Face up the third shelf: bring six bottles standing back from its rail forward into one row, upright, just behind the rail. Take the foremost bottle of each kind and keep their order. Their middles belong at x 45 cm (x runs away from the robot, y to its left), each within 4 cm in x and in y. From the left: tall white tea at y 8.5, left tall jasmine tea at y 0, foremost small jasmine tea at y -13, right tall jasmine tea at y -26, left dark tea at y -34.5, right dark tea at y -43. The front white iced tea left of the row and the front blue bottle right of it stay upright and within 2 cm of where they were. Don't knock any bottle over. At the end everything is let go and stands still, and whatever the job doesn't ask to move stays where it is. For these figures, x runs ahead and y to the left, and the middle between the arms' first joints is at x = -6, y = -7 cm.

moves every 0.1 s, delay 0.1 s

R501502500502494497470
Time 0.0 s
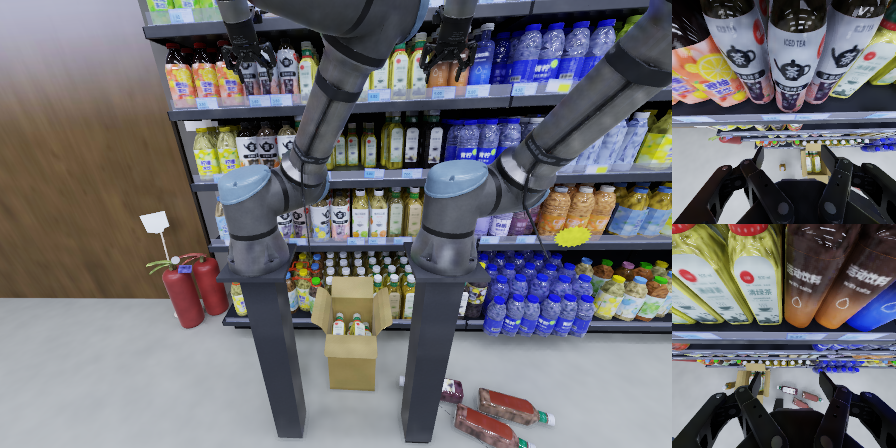C525 R581494481502590544600500495088 L438487490503587550600500493088

R501504500504487494470
R503509501508472485470
R505513501512459477490
R507518501516444466479
R508521502519434458494
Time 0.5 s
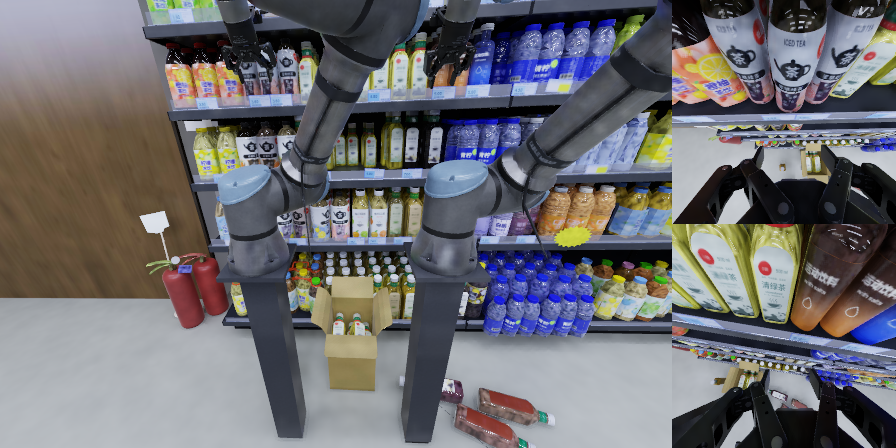C525 R582496481502587550598490514061 L438487490503587550600500493088

R509524503522428450500
R509525503524426444500
R510527504525426437500
R510528505528425431500
R511529507529426424500
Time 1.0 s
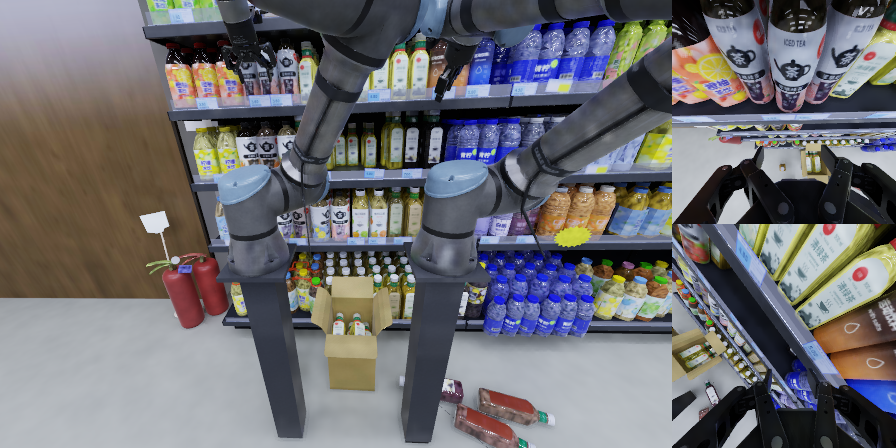C525 R584502482499574567556445562058 L438487490503587550600500493088

R512530509532426418500
R513531512534428411500
R514532514536429405500
R515534518539431398500
R515535520541434391500
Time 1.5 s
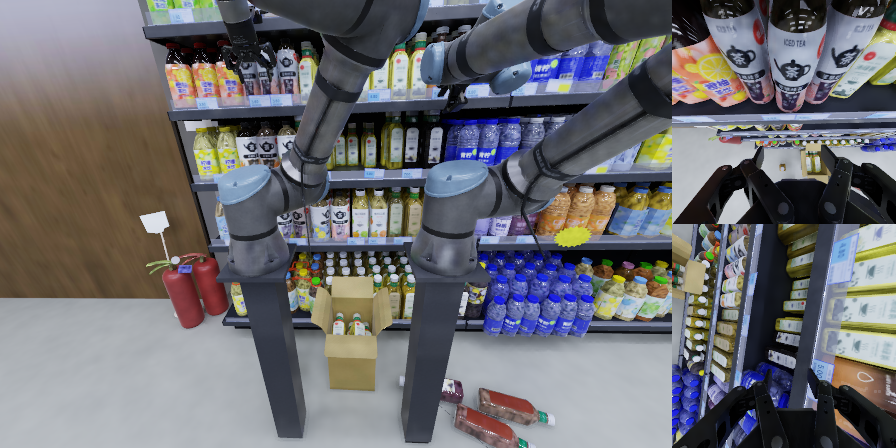C525 R586509485496558581480420556058 L438487490503587550600500493088

R515534522542439391500
R516533522543445391500
R514530518539453401500
R513526515536461412500
R511521509530471428500
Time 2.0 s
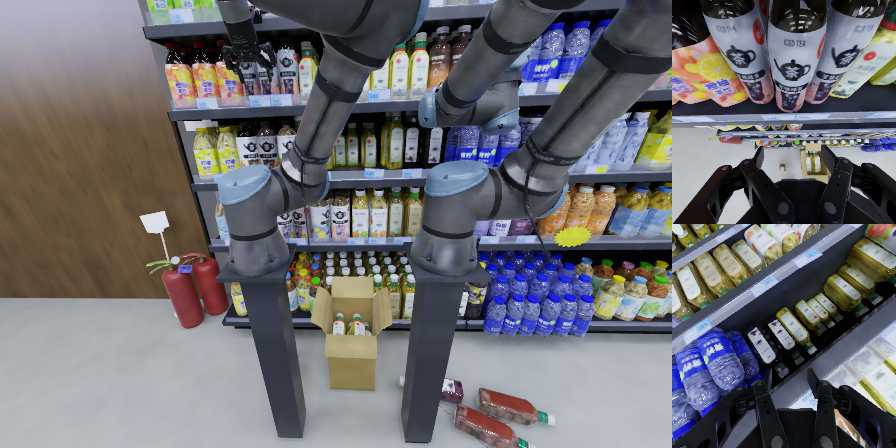C525 R589515492491539592416448514058 L438487490503587550600500493088

R509516504523479445500
R506511500516487463500
R503507498509493479500
R502504498504497489500
R501502499502499495500
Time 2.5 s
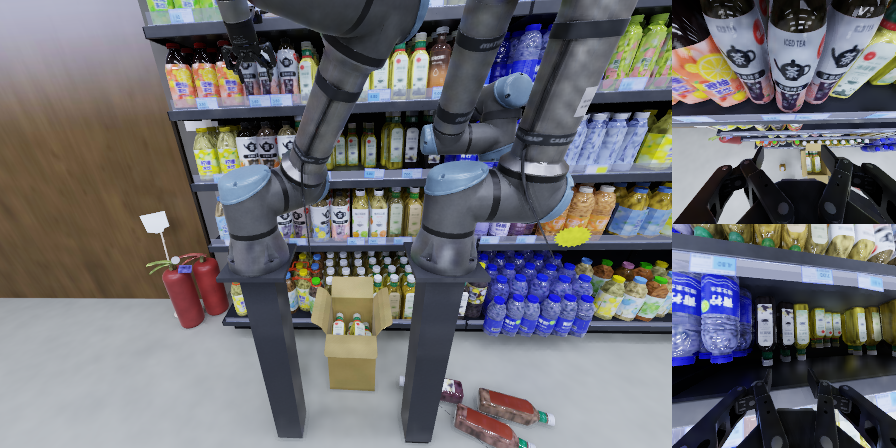C525 R591519494487524596401497488058 L438487490503587550600500493088

hold
hold
hold
hold
hold
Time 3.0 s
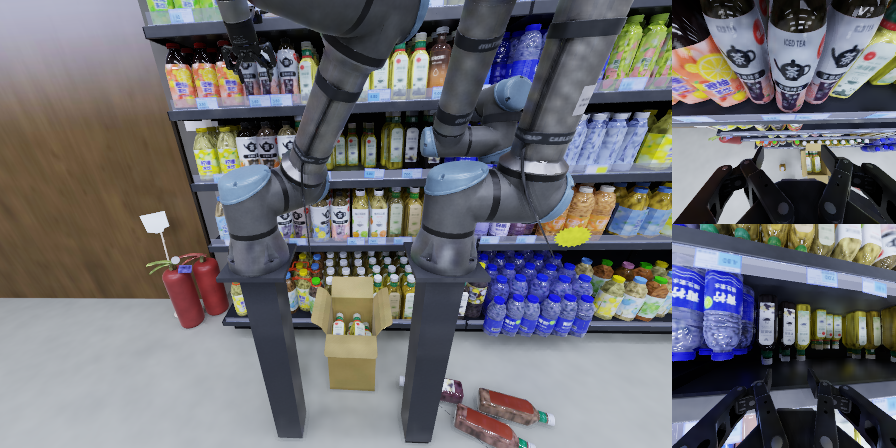C525 R591520494487523596401501487058 L438487490503587550600500493088

hold
R501501508501502501500
R502502516503505501500
R505503532507510501500
R507505546510515501500
R510506561513520500500
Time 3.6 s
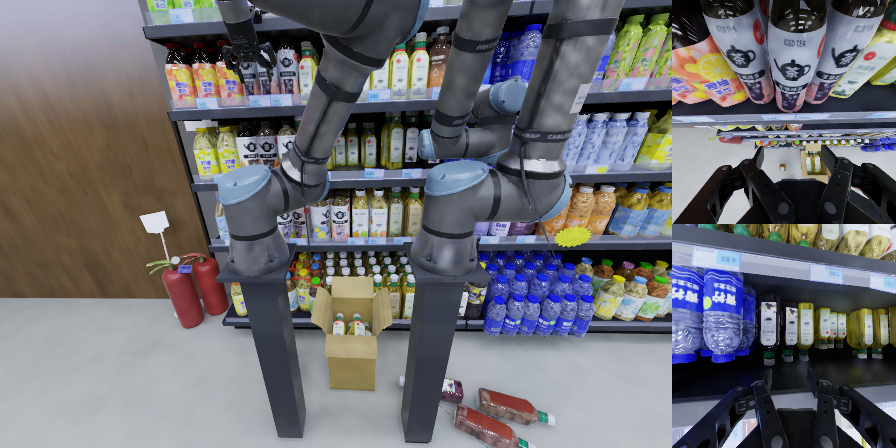C525 R592520497491521597400500491058 L438487490503587550600500493088

R512507572516524500500
R513507578516526499500
R513508581516527499500
R512507573513524499500
R510505564510520499500
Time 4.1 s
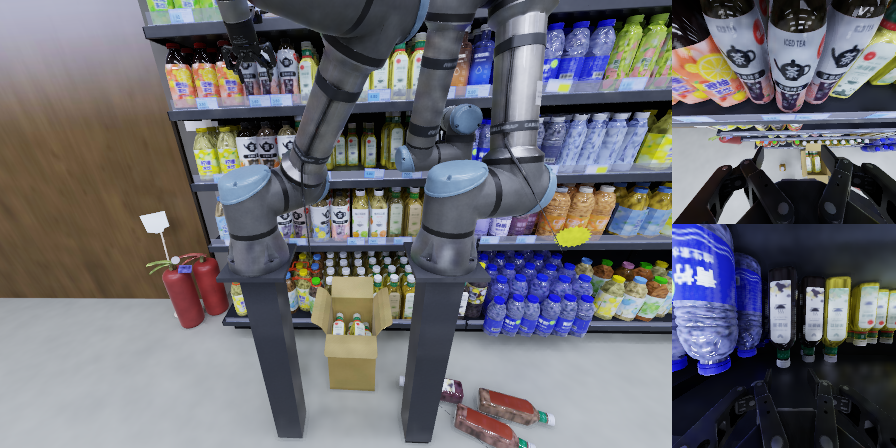C525 R597522518516506599401501516058 L438487490503587550600500493088

R507504546507514499500
R505502532504509499500
R502501519502505499500
R501500511501503499500
R500500506
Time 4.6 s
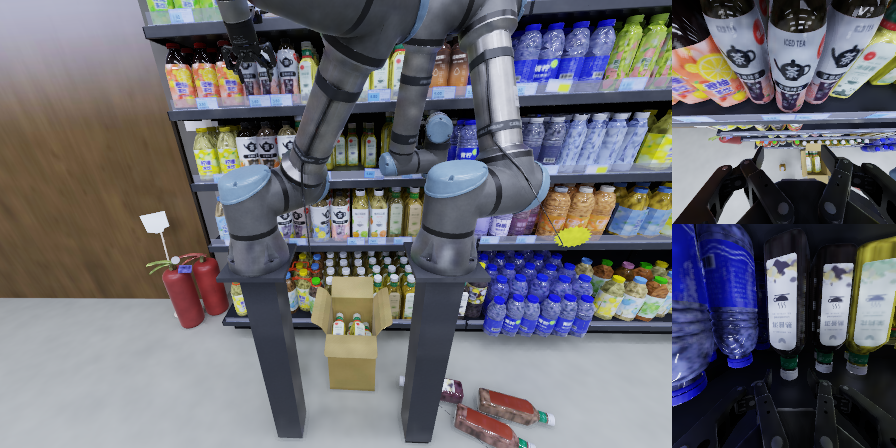C525 R599523532530499595405500530058 L438487490503587550600500493088

R500500503
hold
hold
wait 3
R501500506500502500500
R503500512501504500500
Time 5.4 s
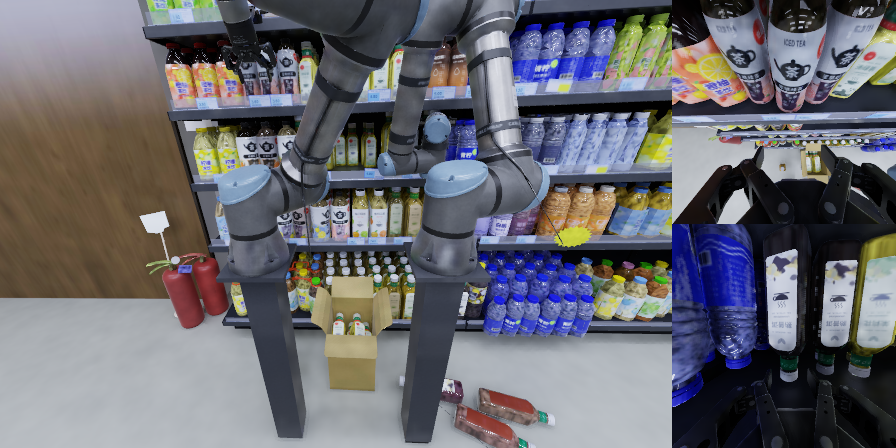C525 R599523533531499595405500531058 L438487490503587550600500493088

R507499525502508500500
R511499536503511499500
R513499541503511499500
R514499541503510499500
R512499532502507499500
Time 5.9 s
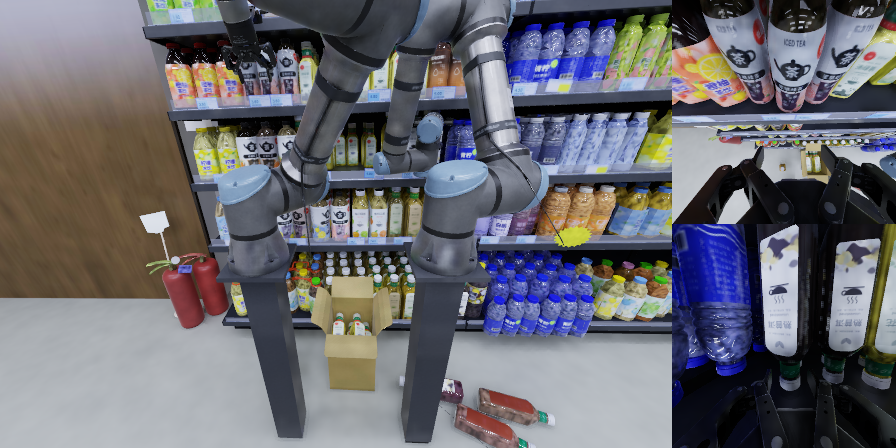C525 R601523541538497592408500538058 L438487490503587550600500493088

R510499522502505499500
R508500515501503500460
R506500511501501500460
R505500507500501500460
R503500504
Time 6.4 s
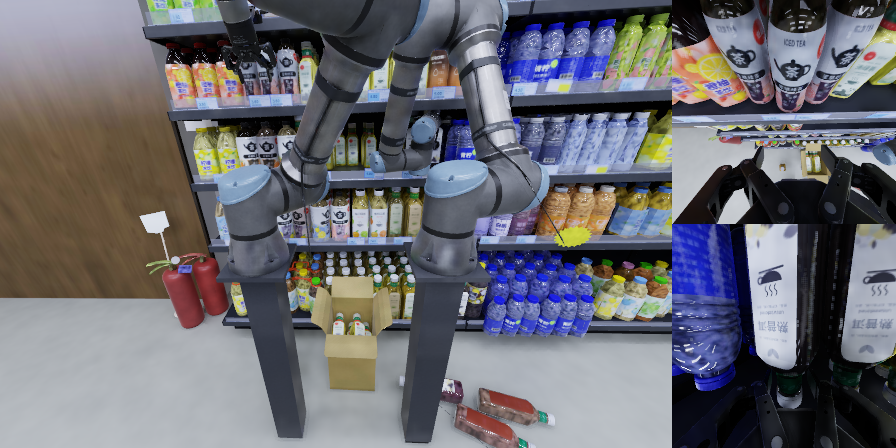C525 R604522548543495590410500543054 L438487490503587550600500493088

R502500502500500500466
R502500501500500500480
R502497500501500500485
R502495500502500499485
R501495500502500499485
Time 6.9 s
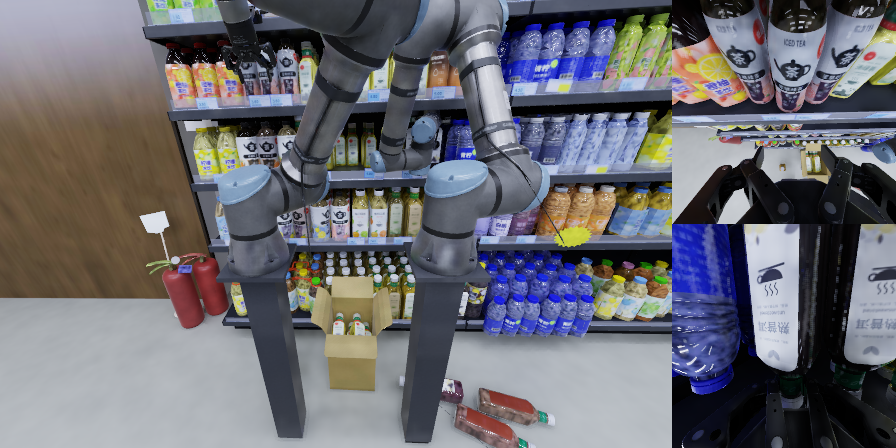C525 R604522549543495590410500543030 L438487490503587550600500493088

R501495500
R501495500
R501497499
R501497499
R500498499
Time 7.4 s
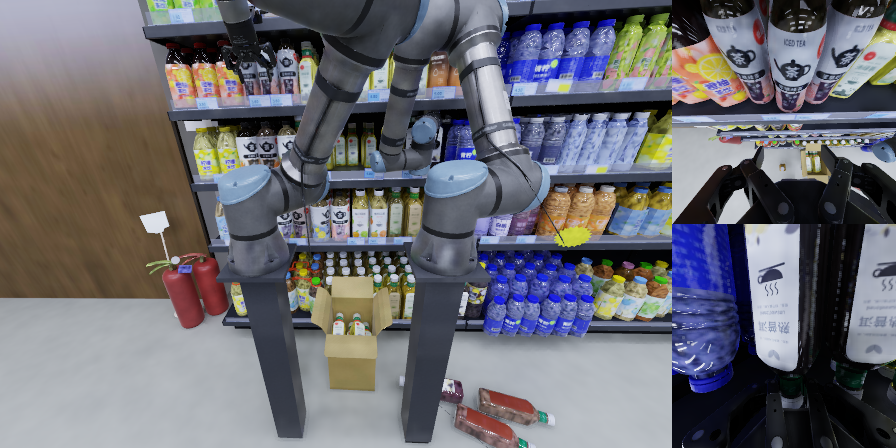C525 R604521549543493590410501543030 L438487490503587550600500493088

hold
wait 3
R498499492
R496499484499500501490
R492499468
R488498454
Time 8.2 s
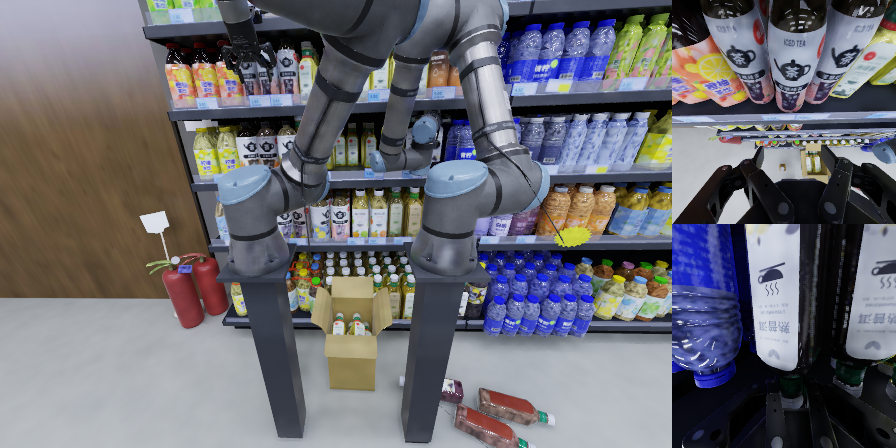C525 R604521547543493590410500543030 L438487490503587550600500493088

R490498440
R493498430500500500490
R500499433
R505500439
R507500455
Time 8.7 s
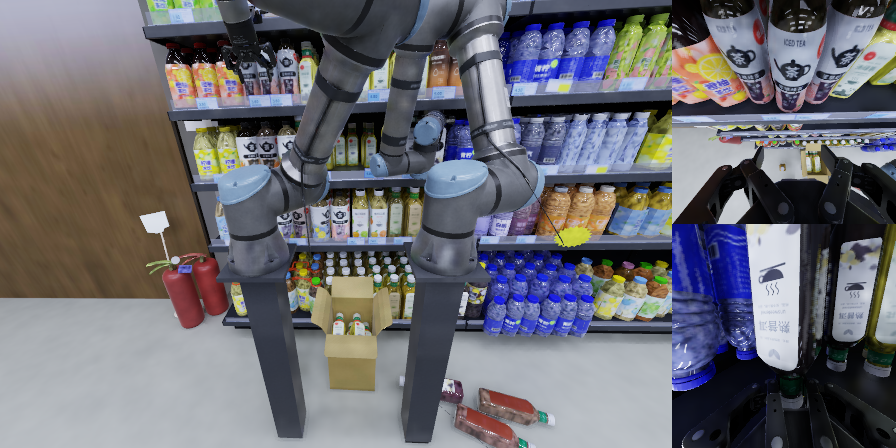C525 R602520530543493590410500543030 L438487490503587550600500493088

R506501469
R504501482498500500490
R502502490497500501490
R501504495497500501490
R500506498
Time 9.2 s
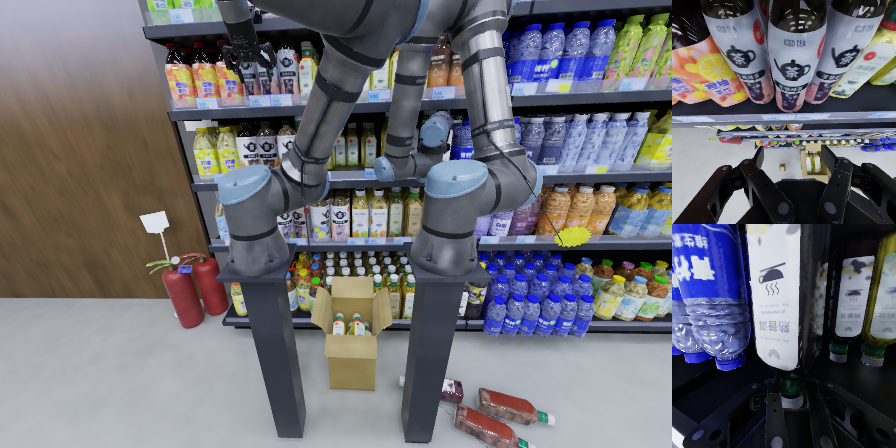C525 R603520521543494590410500543030 L438487490503587550600500493088

R500506499
R500505500
R499504500
R499504500
R499503500
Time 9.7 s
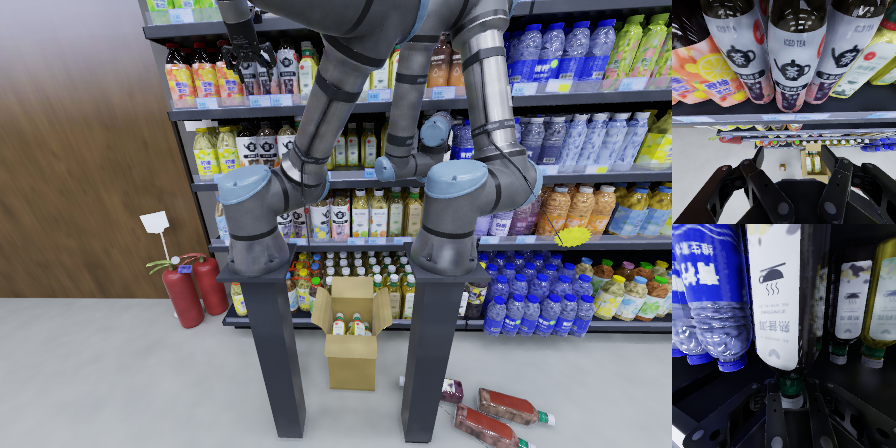C525 R603521520543496590410500543030 L438487490503587550600500493088

R499503500
R500503501
R500502501
R500502501
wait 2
R501502500499500500528
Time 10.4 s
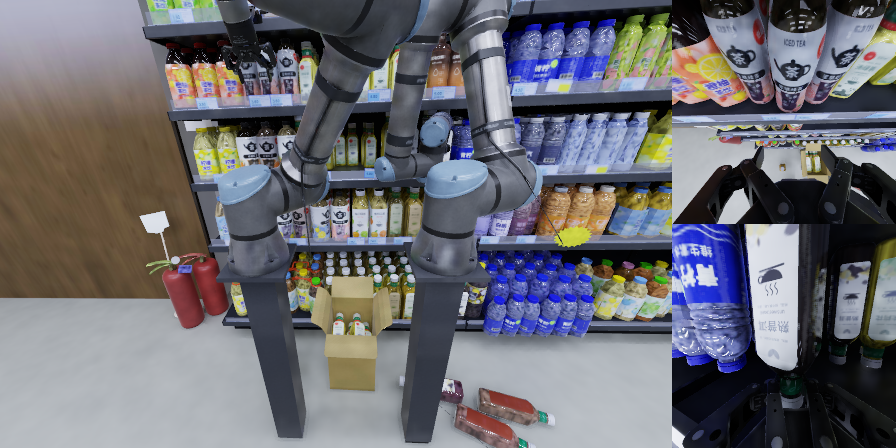C525 R603521520543496590410500543030 L438487490503587550600500493088

R501502500499500500528
R496500492499500500528
R492499483498500500528
R481497476498500500525
R472495471499499500509
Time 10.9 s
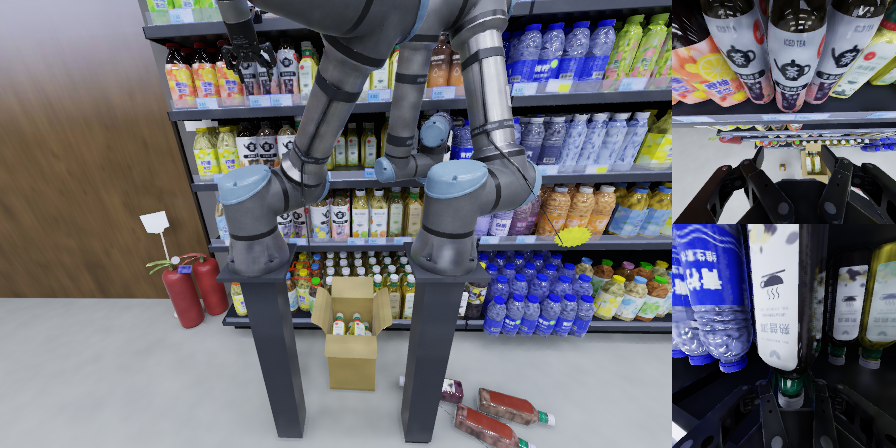C525 R602522519543497590410500543054 L438487490503587550600500493088

R464495478
R460496486499497500500
R460498501500496500500
R461499513500494500500
R465502531500492500500
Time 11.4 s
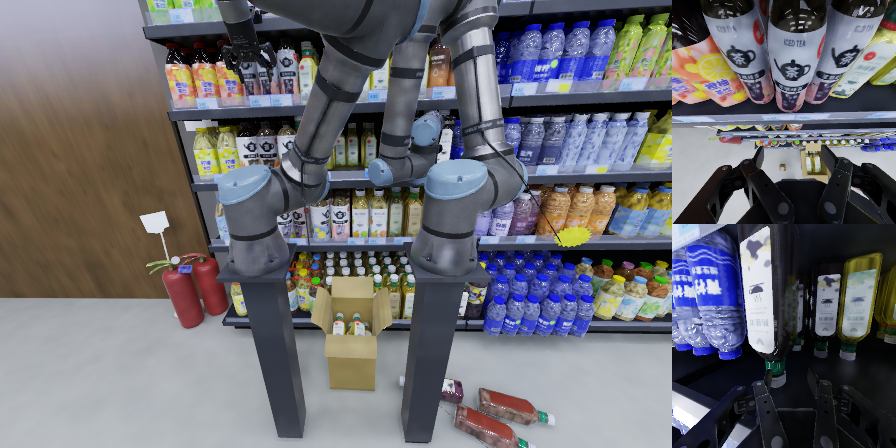C525 R592520514541497591409500541058 L438487490503587550600500493088

R468504547501490500500
R474505566500488500500
R481505580500487500500
R488504579500488500500
R494503573499489500500
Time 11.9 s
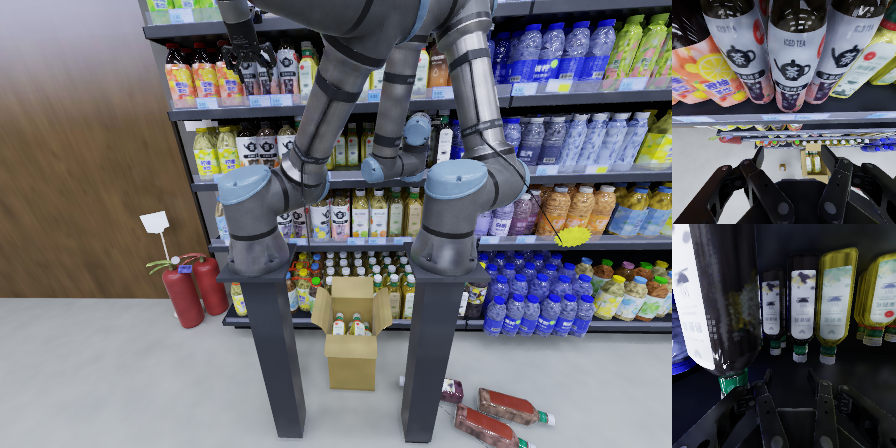C525 R583522529531497595405500531058 L438487490503587550600500493088

R499502554499492500500
R501501537499495500500
R502500522
R502500512
R501500506
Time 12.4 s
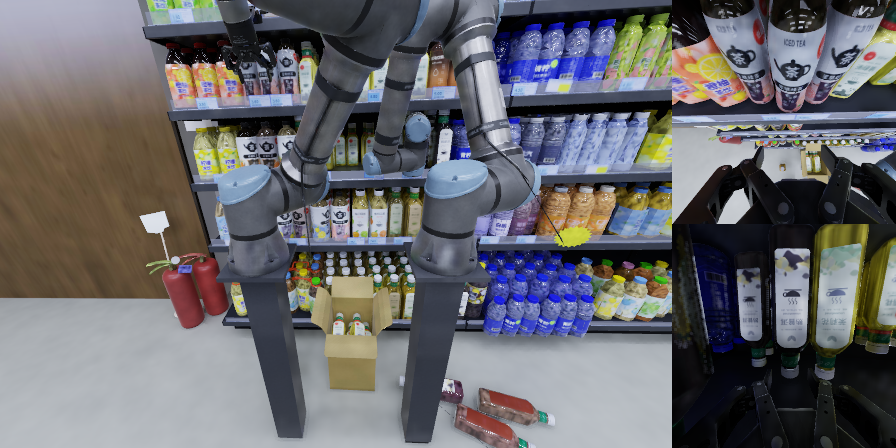C525 R582522544523498597403500523058 L438487490503587550600500493088

R501500503
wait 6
R501500511
R502500522
R506501538499500500500
R509503550498500501500
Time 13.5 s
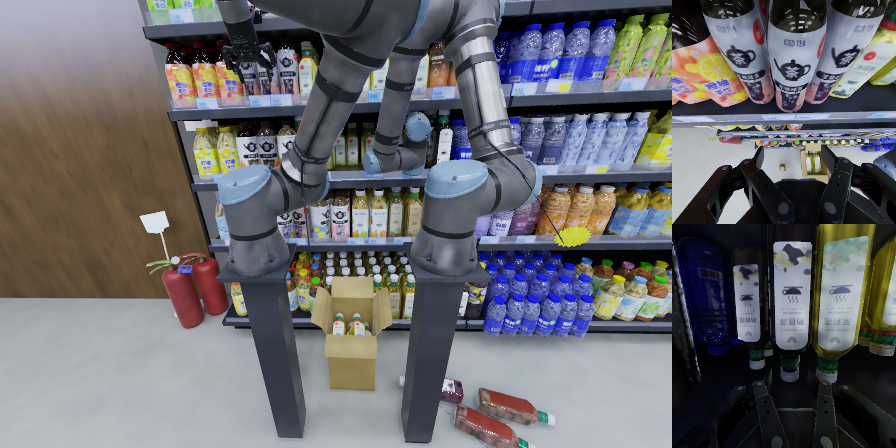C525 R582522547523498597403500523058 L438487490503587550600500493088

R509503544
R507503534
R505502523499500500460
R504501515499500500460
R502501509500500500460
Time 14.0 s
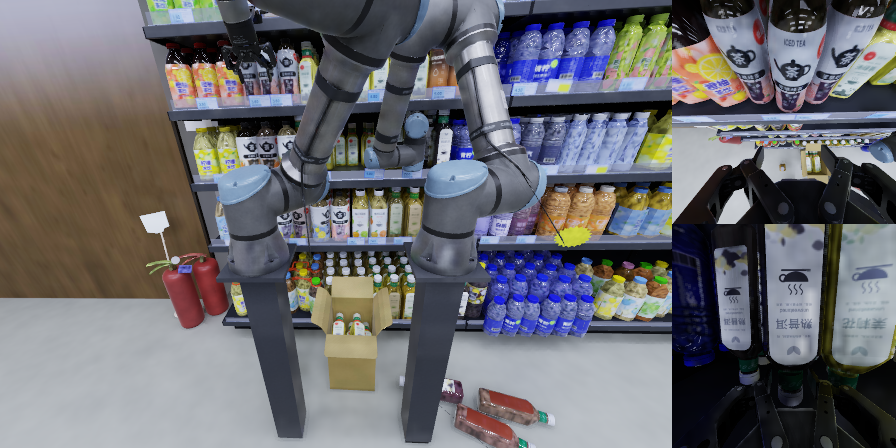C525 R584523559523500597403500523058 L438487490503587550600500493088

R501500506
R501500503500500500466
R500500501500500500479
R500498501501500500484
R500495500502500500484
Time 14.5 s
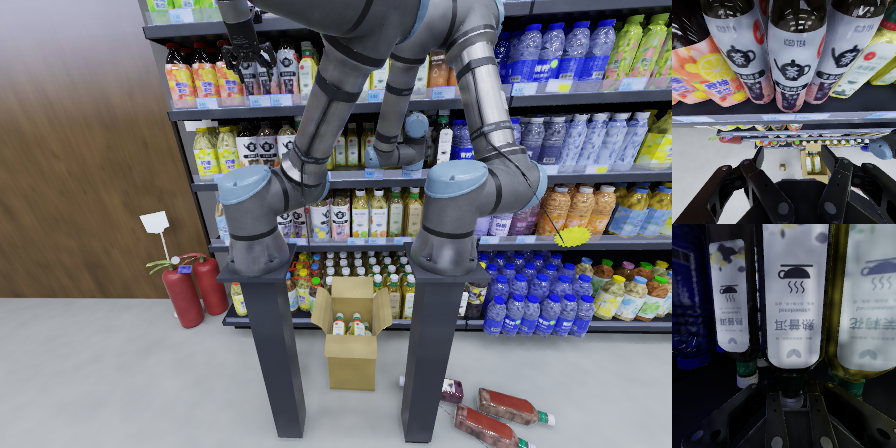C525 R585523561523500597403500523031 L438487490503587550600500493088

R500495500502500500484
R500495500
R500495500
R500496500
R500497500
R500498499
